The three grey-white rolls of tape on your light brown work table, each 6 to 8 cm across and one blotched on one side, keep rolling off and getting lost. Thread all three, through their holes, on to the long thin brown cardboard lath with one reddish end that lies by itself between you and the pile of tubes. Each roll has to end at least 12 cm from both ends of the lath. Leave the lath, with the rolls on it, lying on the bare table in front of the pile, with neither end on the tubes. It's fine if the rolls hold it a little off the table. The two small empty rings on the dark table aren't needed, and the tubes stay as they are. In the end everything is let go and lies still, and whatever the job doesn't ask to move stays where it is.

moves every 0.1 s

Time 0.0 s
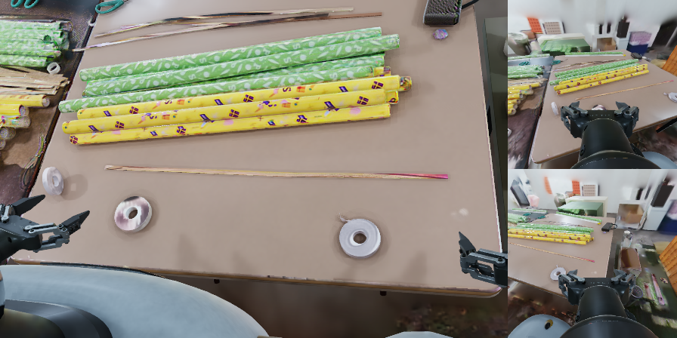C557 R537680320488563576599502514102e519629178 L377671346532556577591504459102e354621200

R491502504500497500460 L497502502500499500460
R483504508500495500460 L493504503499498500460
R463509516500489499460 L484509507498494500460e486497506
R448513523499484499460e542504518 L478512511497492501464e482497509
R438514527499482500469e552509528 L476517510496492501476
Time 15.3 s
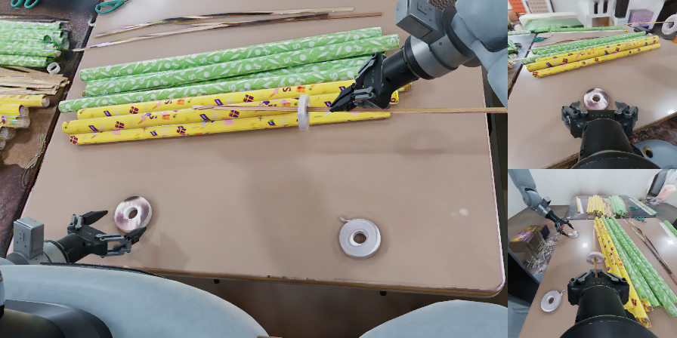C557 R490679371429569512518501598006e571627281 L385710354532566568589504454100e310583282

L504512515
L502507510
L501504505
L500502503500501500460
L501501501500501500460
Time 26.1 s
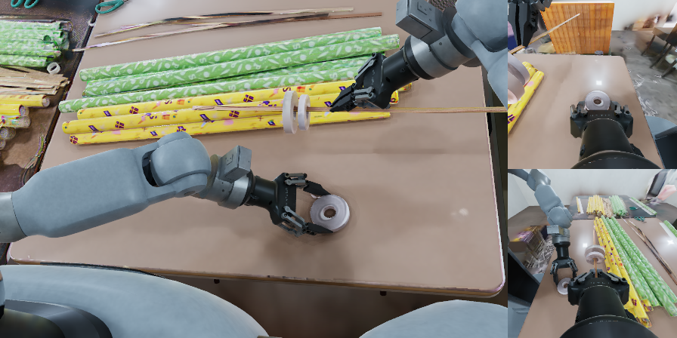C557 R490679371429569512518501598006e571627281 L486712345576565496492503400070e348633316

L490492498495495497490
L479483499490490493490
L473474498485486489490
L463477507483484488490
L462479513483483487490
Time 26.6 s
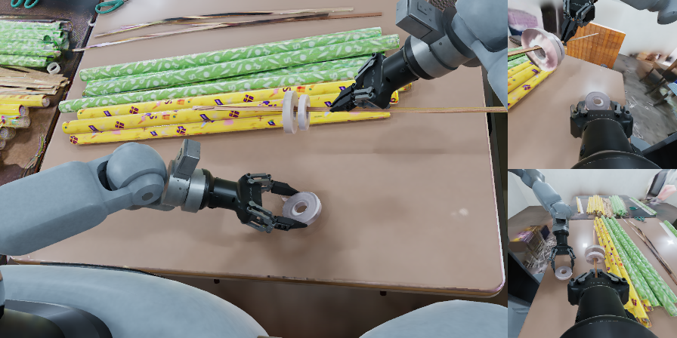C557 R490679371429569512518501598006e571627281 L474702345586551499512477403070e335630306

L458484521483483488490
L457488524482483488490
L456489528482483488490e485495475
L455491527482483488490e488496476
L454491527482482488490
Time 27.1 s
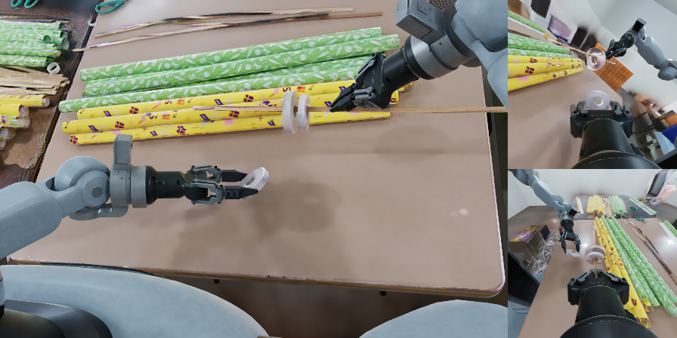C557 R490679371429569512518501598006e571627281 L453693357594532512530441425070e326625294

L454491527482483489490
L455490526482483489490
L455490526483483488490
L455491524482484488490e493496483
L455491525482483488490e494496483
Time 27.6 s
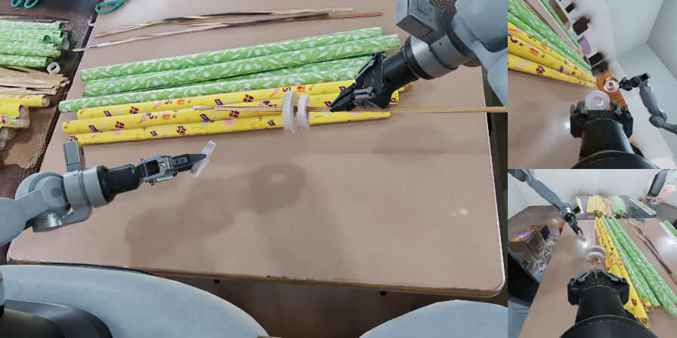C557 R490679371429569512518501598006e571627281 L432686371593519532531414460070e320620286

L462487527482483488490
L469487525482484488490
L485483526482484488490
L498481525482484488490
L511477521485486488490
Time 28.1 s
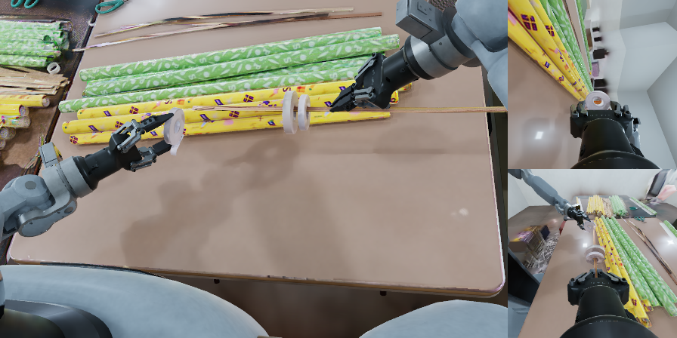C557 R490679371429569512518501598006e571627281 L423677386582515555517401501070e318617282

L515479519486488490490
L513485512491492493490
L510488507495496496490
L505496503497498498490
L502496501
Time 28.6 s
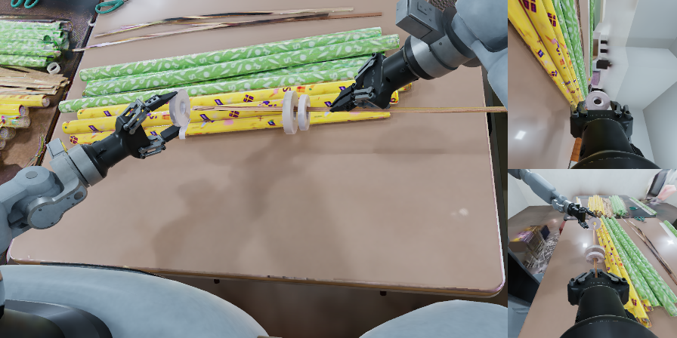C557 R490679371429569512518501598006e571627281 L427672391577516561508402516070e318618281

hold
hold
hold
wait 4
L504500499
L508500498
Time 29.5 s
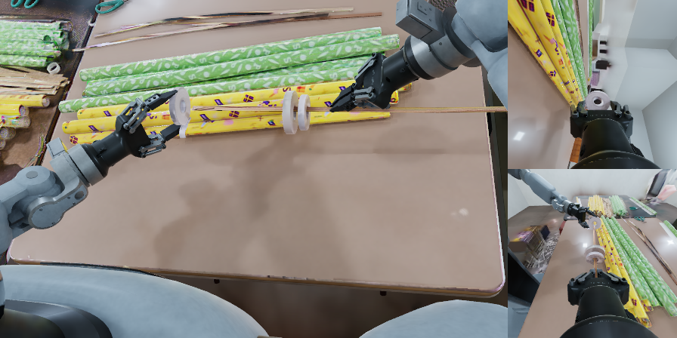C557 R490679371429569512518501598006e571627281 L427671391577515562507401515070e318618281

L517501496
L524502494
L534502492
L540501492
L548500491
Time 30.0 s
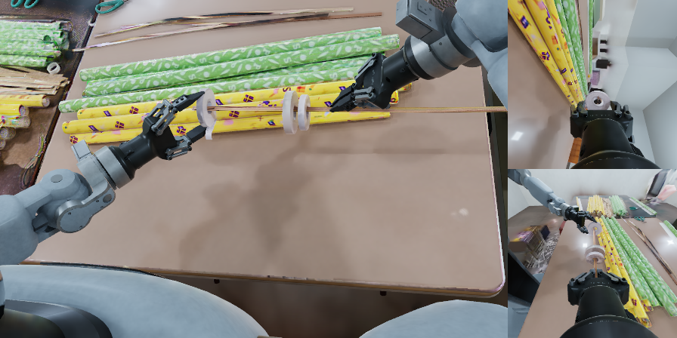C557 R490679371429569512518501598006e571627281 L442672388577516562508401515070e323626282

L553500491e524535499
L556500490e528538499
L554500491
L545501493
L538503493
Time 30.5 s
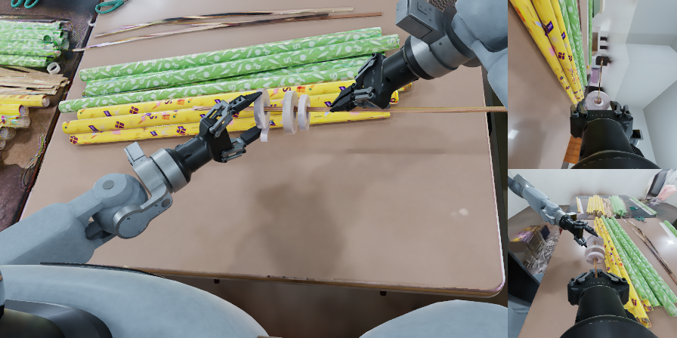C557 R490679371429569512518501598006e571627281 L467672383577515562507401515070e335642282

L524503496
L515504497e512511498
L506503499e506506497
L502502499
L500502500
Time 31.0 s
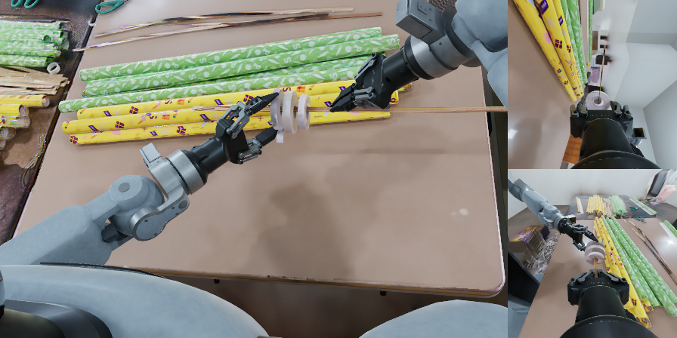C557 R490679371429569512518501598006e571627281 L473673382577515562507401515070e340646282

L500502500
L500502500
hold
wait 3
L500501500500500500529
L500502500500500500529
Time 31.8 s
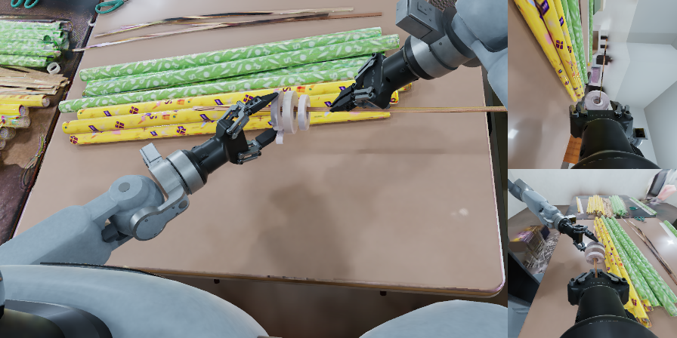C557 R490679371429569512518501598006e571627281 L473674382577516562508402515082e339645282

L500502500500500500523
L500502499500500500507
Re506491501 L496499492
Re506490501 L491497485
R502501500 L476492474
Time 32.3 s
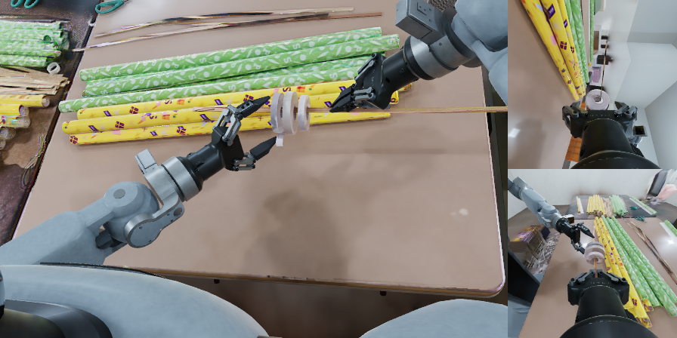C557 R490679370429569512518501598006e572626282 L469674378577516562508402516097e335642280

L465486466
R492502499 L454484472
R485504498 L448480481e463451479
R467509493500498501494 L442480489e466444484
R455514490e489509508 L442482490
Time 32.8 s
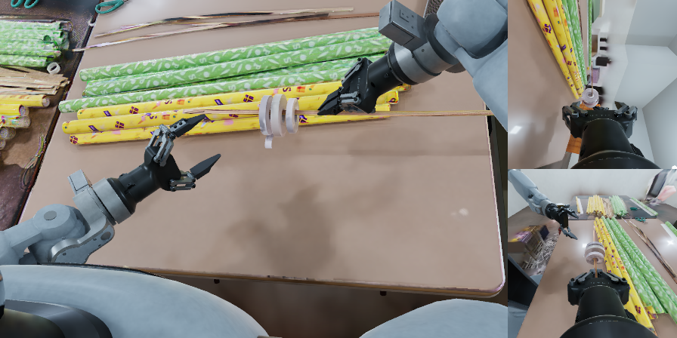C557 R482681371429569513518500598006e570628283 L442665368577516562507402516097e317616272

R446516487500497501494e485512510 L441483491
R445516487499497501494 L441484491
R444516488499497501494 L448486491
R444516487500497501494 L453490492
R445516487500497501494 L468495494
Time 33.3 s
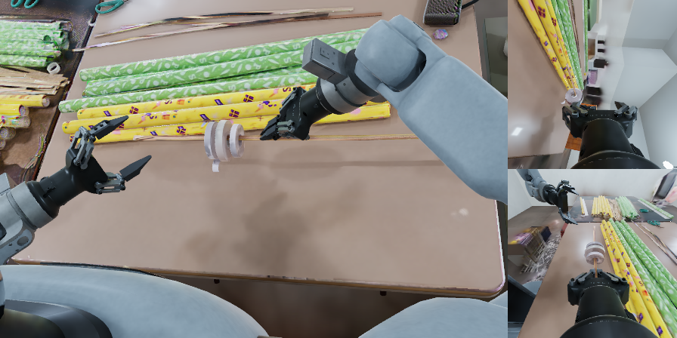C557 R454689367427568510514500599006e560636289 L416657366577515562507401515097e310577285

R445516487499497501494 L479501495e508468525
R449517488 L490501496e504487511
R453519489500498500494 L496502499
R464522491
R473523492499498500494
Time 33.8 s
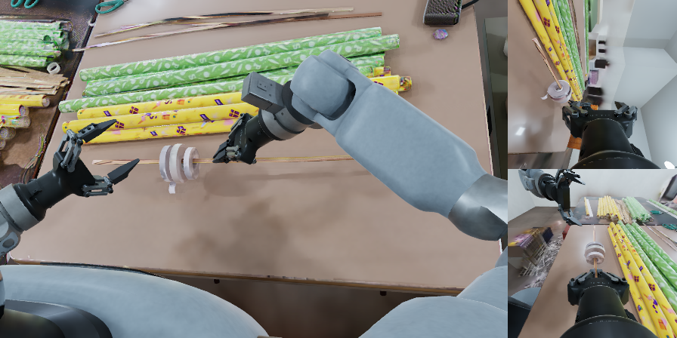C557 R432698363426567508511500599006e547643294 L412657365577516562508401515097e312570291

R486525495
R492526497
R497525498
R498523497
R499516497 Le498504494
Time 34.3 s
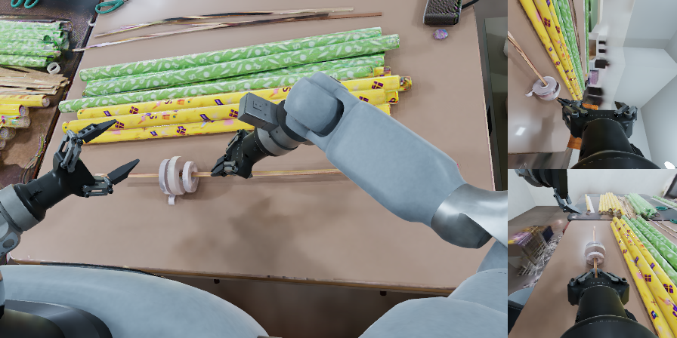C557 R428708363426567507510501599006e543646294 L412657365577516562508402515097e312570290

R500512498 Le498504493
R501507499
R501505498
R500503498
R501503498
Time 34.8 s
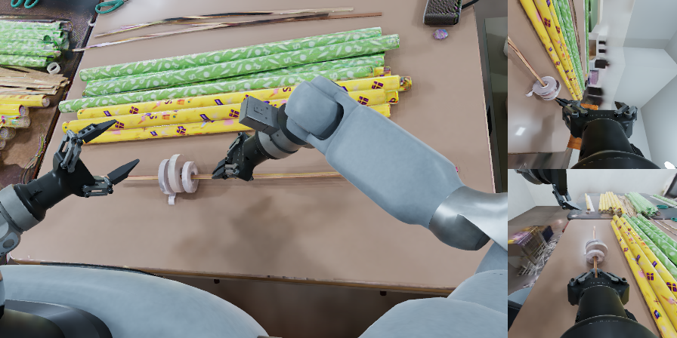C557 R428709362426567507510501599006e542646293 L411657365577516562508401515097e312571289

R501503498
R501503498
hold
hold
hold
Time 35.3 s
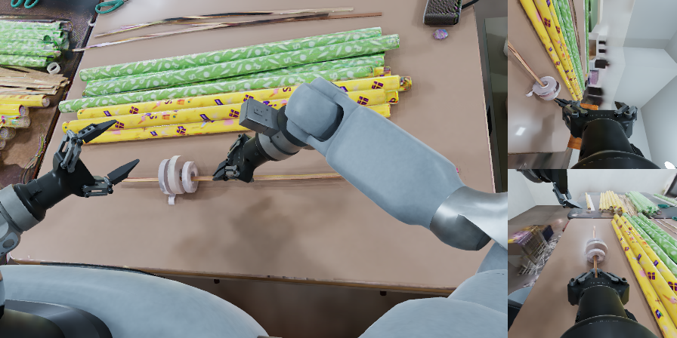C557 R428710362427567507510501599006e543646293 L411657365577516562508401515097e312571289

hold
R500501500500500500524
R500501500500500500525
R500501501500500500519
R500502501500500500506
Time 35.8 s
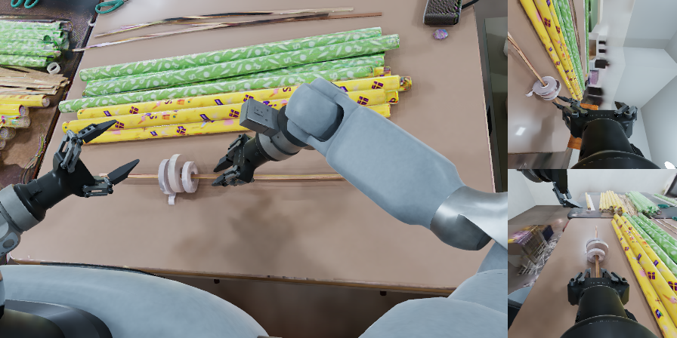C557 R429711362427568507510501599028e543646293 L412657365577516562508402515097e312571289

R504493500
R508484499
R519464500
R527450500
R528446502
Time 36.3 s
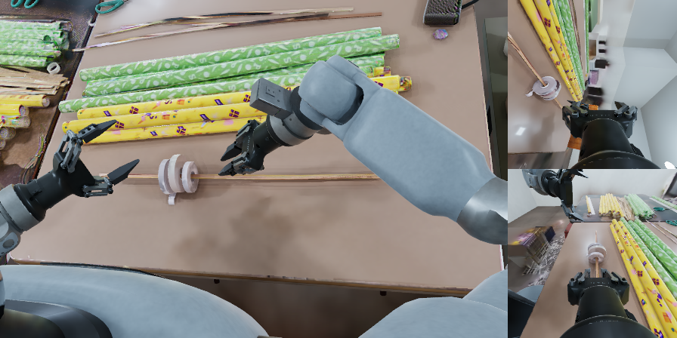C557 R437696361427568506510502599029e551642292 L412657365577516562508402515097e312571289

R525451501
R517466500
R511477501
R504490499
R502496501
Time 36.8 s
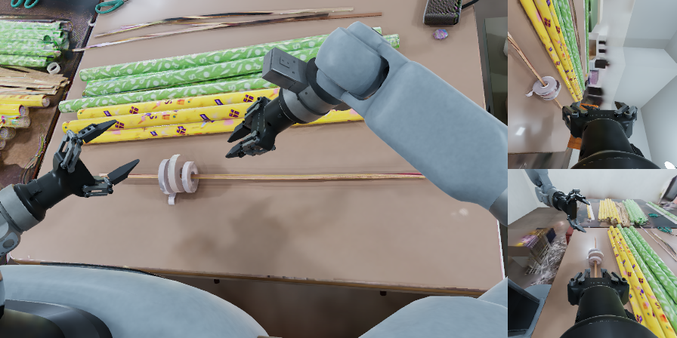C557 R443684360427568507510501600029e557637291 L412657365577516562508402515097e312571289

hold
hold
hold
hold
hold
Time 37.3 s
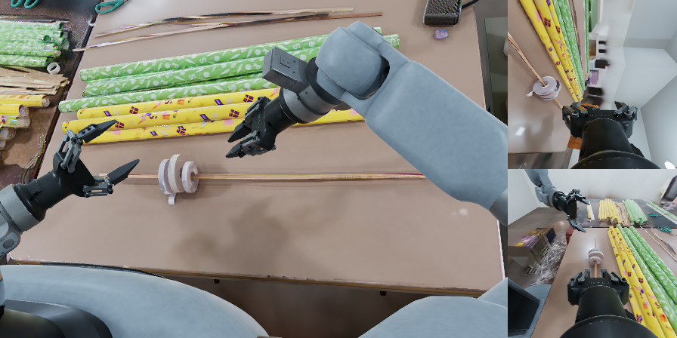C557 R444684360427568507510501599029e557637291 L412657365577516562508402515097e312571289

hold
hold
hold
hold
hold
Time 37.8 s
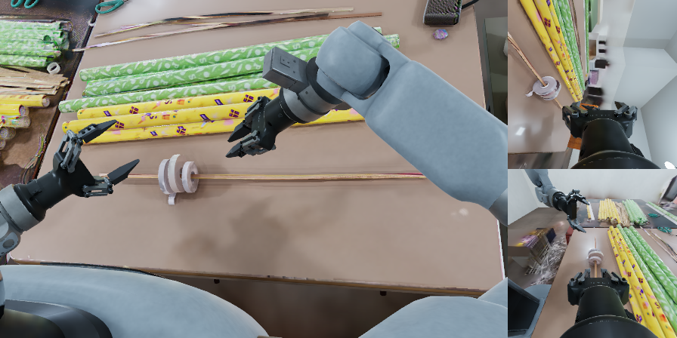C557 R444684361427568507510501599029e557637291 L412657365577516562508402515097e312571289

hold
hold
hold
hold
hold
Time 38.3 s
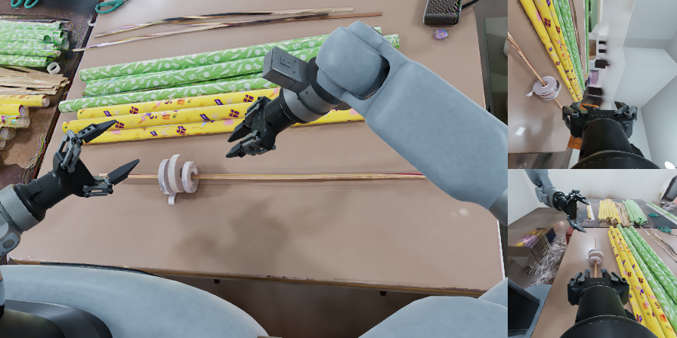C557 R444684360427568507510501599029e557637291 L412657365577516562508402515097e312571289

done
